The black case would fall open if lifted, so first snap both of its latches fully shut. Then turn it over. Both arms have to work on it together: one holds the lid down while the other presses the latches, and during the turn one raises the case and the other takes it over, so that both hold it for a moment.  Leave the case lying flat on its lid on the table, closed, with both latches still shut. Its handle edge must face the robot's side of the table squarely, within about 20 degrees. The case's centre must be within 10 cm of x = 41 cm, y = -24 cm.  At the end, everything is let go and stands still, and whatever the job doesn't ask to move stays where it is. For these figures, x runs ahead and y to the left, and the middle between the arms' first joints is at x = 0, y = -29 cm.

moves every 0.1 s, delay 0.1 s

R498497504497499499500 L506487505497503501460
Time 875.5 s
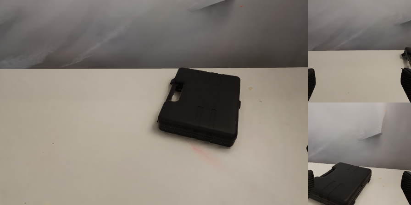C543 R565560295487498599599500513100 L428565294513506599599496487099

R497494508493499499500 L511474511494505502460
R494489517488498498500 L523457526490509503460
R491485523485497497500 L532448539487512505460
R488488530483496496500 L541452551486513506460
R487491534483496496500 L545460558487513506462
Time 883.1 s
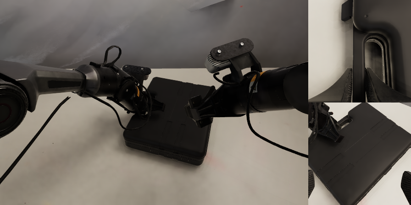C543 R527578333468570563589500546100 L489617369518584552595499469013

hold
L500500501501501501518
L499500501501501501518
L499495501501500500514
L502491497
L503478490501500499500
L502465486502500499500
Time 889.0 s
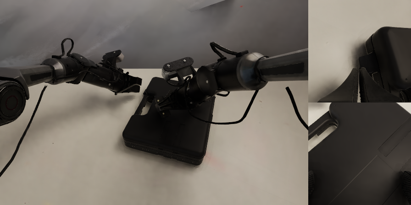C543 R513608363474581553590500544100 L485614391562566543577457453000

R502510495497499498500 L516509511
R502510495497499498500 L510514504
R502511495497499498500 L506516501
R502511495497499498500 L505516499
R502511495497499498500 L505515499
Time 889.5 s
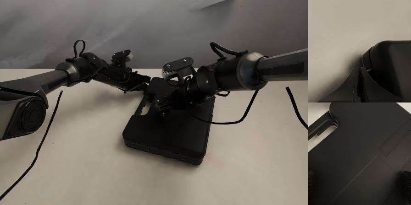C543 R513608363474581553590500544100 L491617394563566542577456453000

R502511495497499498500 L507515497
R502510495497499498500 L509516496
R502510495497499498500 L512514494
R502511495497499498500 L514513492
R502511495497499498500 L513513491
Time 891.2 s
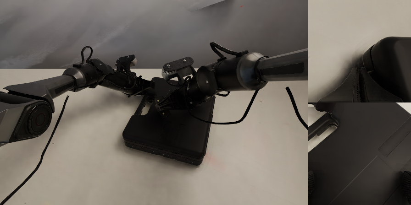C543 R513608363474581553590500544100 L493622394561566543578458454000

R502511495497499498500 L500498499
R502511495497499498500
R502510495497499498500
R503510495497499498500
R502511495497499498500
R502511495497499498500
R501512495497499498500 L506498498
R500513496497499498500 L511498496
R499514497497499498500 L516498495
R498516497497499498500 L521497493
R498517497496499498500 L520497493
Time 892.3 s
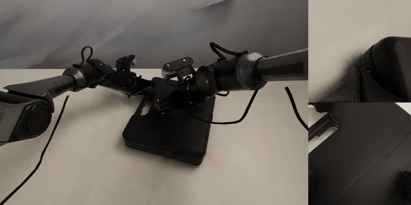C543 R513608364474580553590500544100 L494622394561566544579457456000

R498518496496499498500 L518497494
R498517494496499498500 L515497495502503500500
R499516493496499498500 L514497496502503500500
R500517492495499498500 L499495500
R500517492495499498500 L485492505
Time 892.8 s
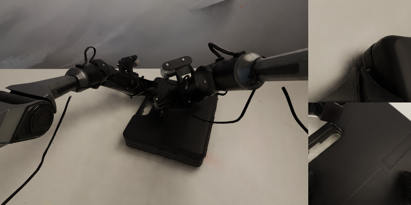C543 R512608365473579555590500544100 L495622394561566544579457456000

R502515491495499497500 L471487499500501501500
R504513490495499497500 L457483493499500502500
R506510490495500498500 L449482477497498502500
R507509489495500498500 L444481468497496502500
R507509489495500497500 L445483461497495503500
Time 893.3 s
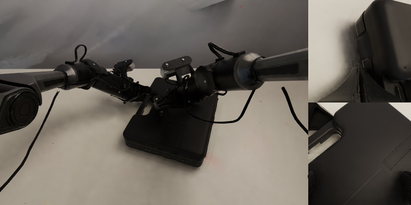C543 R512608365473579555590500544100 L490621381563571532576454454000

R506509490496500498500 L450485458497494504500
R506508491496500498500 L456491458498493505500
R506507491496500498500 L458498458498493505500
R506508491496500498500 L467503472502492505500
R506508491496500498500 L475506483505492504500
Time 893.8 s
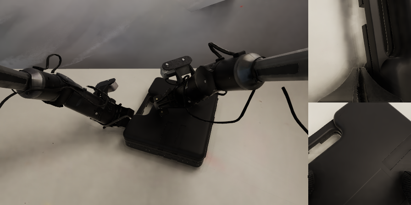C543 R512608365473579555590500545100 L478621351560577520577450460000

R505507491496500498500 L481503498506493503500
R505507491496500498500 L485498509506494503500
R505507491496500498500 L486498513505496503500
R506508491496500498500 L485498513505496503500
R506507491496500498500 L485498513504496503500
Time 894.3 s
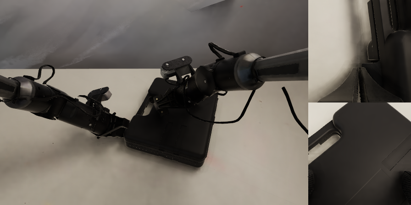C543 R512608365473579555590500545100 L477622347560577523578451462000

R506508491496500498500 L486498513504496503500
R505508491496500498500 L486498513503496503500
R505507491496500498500 L487499512503496503500
R505507491496500498500 L489498510503497502500
R506508491496500498500 L491499508502498501500
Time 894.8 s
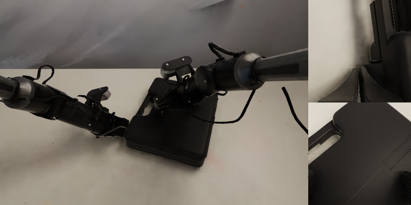C543 R512608365473579555590500545100 L476622349558577526580453462000

R506508491496500498500 L495499506
R506508491496500498500 L499499503
R505508491496500498500 L501499501
R505507491496500498500 L502499501
R505507491496500498500 L502499501
R506508491496500498500
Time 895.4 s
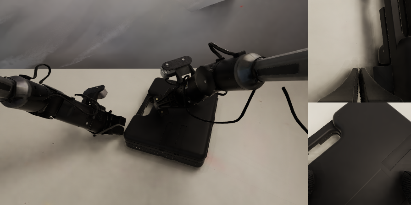C543 R512608365473579555590500545100 L474621350557577527581454463000

R506508491496500498500
R506507491496500498500
R505507491496500498500
R505507491496500498500
R506508491496500498500
R506507492496500498500
R506507491496500498500 L506502494500501500500
R505507491496500498500 L511504490500502500500
R505508491496500498500 L514504490
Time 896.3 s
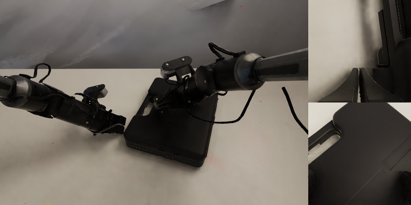C543 R512608365473579555590500545100 L475621350557577528580454461000

R505508491496500498500 L515504491
R505507491496500498500 L513503494
R506507491496500498500 L512504496
R506507491496500498500 L513503495
R506508491496500498500 L515503494
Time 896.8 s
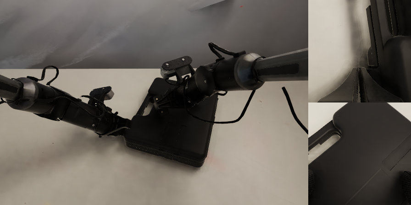C543 R512608365473579555590500545100 L478622349557577528580455460000

R505507491496500498500 L513503493
R505508491496500498500 L511503493
R505507491496500498500 L510503493
R506507492496500498500 L509503493
R506507492496500498500 L509503493
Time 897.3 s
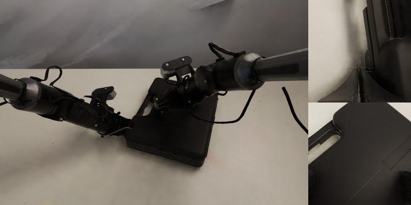C543 R512608365473579555590500545100 L480622349556577529580456460000

R506508491496500498500 L508503494
R505508491496500498500 L507502494
R505508491496500498500 L506502494
R505507491496500498500 L506502494
R505507491496500498500 L506502494
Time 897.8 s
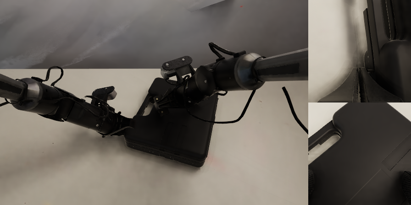C543 R512608365473579555590500544100 L480622349556577529581456462000

R505508491496500498500 L506502494
R505507491496500498500 L506502494
R505507491496500498500 L506502494
R505507491496500498500 L505502494
R505507491496500498500 L505502494
R505507491496500498500 L506502494
R505507491496500498500 L506502494
R506509490496500498500 L509502493
R506510490496500498500 L512501493
R506511489496500498500 L511501493
R506511488496500498500 L509501493498503499500
R506511488496500498500 L495497498498503499500
R506511488495500498500 L482493504499503499500
R507504487495500497500 L477472505498501503500
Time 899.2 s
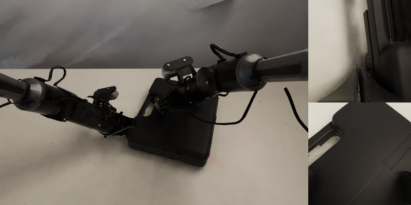C543 R513608365473579555590500544100 L481622349556578529581455462000

R508496487495500497500 L473452508498497507500
R510481486495501497500 L480437507501494511500
R511466487495501498500 L489430503503492512500
R513443477501500501500 L505453495507495514500
R513419471510499505500 L518475487510498517500
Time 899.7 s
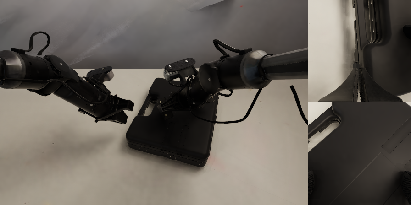C543 R516608359477585548590500544100 L479605347548584526586462465000

R519408455518499509500 L524489489514502514500
R525409441522499511500 L525491495517502509500
R525429442520499510500 L513490504515501504500
R521446452518499509500 L501488511511498501500
R510460477514499507500 L493487515508497499500
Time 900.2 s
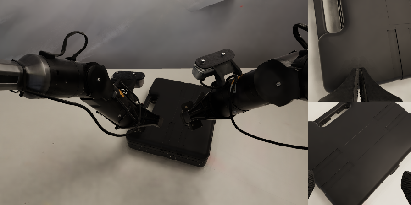C543 R527587335472579555589500545100 L491604338536588532587480456000

R502466495512500506500 L491487515507497499500
R497468506511500505500 L491488515506497499500
R497469508511500505500 L490488514506497499500
R497469509510500505500 L492490512505498499500
R497470509510500505500 L494493509503498499500
